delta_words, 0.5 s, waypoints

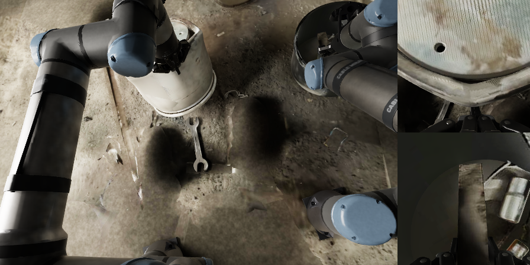R 337 757 496, -3 95 30, 100 1 7, 38. L -177 551 368, -2 100 3, 83 0 55, 0. Camera 847, -19 94 28, 98 19 0

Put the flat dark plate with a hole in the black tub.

R down 64 near 3 tipaway 0 close 38 L left 3 up 1 away 2 tipaway 0
